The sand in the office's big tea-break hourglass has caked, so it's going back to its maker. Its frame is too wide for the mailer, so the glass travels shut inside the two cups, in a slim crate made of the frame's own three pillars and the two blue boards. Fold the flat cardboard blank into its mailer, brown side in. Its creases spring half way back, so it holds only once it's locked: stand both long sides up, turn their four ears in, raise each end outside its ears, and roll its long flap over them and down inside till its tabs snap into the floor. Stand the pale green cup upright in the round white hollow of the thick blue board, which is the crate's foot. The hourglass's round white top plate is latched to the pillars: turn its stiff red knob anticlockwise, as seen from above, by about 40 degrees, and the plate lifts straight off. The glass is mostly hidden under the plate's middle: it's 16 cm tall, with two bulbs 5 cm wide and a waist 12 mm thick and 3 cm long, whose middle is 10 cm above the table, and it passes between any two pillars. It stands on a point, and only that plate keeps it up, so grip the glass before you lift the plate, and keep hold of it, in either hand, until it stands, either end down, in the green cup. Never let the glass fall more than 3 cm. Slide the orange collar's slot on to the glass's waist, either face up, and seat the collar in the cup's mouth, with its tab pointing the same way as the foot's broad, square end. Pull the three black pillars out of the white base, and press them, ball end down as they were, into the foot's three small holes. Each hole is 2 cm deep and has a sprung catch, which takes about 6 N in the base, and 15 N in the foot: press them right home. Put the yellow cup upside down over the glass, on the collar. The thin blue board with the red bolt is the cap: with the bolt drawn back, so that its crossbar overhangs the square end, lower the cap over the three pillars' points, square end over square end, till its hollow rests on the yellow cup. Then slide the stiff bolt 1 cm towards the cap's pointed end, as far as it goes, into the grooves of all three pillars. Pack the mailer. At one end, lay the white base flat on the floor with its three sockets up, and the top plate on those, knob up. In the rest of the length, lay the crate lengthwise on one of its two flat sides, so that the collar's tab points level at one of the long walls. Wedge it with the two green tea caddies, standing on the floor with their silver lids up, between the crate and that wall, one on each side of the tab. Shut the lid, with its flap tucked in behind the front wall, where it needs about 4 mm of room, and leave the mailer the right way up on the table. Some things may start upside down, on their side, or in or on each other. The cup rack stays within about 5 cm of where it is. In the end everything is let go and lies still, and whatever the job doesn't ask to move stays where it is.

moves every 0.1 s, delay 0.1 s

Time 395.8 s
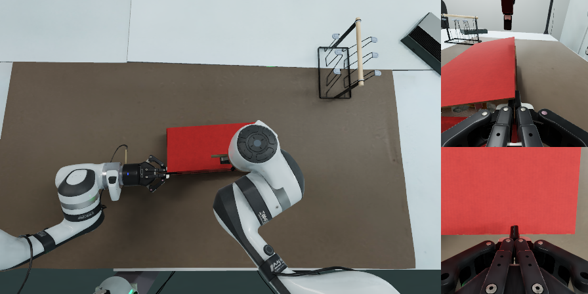C583 R520686260501600501600499507000e579592159 L468701251598521505506496400004e359607173

R490515501 L500496503496501495497
R490516501 L500496502496501496497
R490515500 L500496502496501496497
R491512500 L500496502497501496497
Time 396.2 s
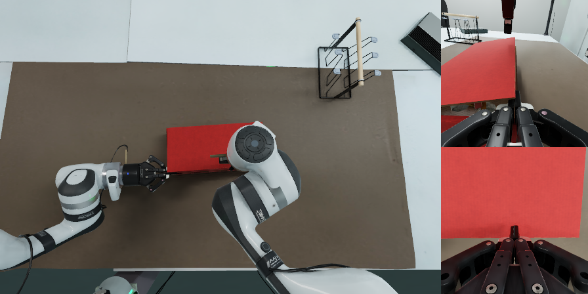C583 R519689261501600501600499507000e578593160 L468701251598520505507493400004e359607173

R491509500 L500496502498501496497
R492506500 L500496502499501497497
R492505500 L499496502
R493505501 L499496502
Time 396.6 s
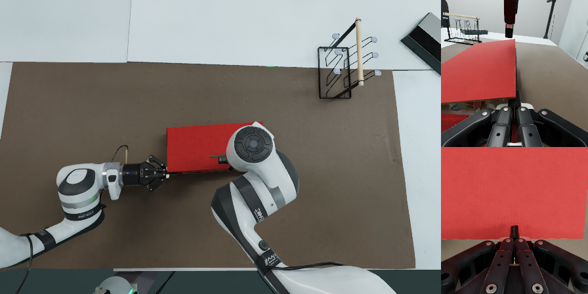C583 R518690260500600501600500506000e577593160 L468701251598518505507490401004e358609174

R495503503 L499496502
R497501504 L499496502
R499499504 L499496502
R500498503 L499496502
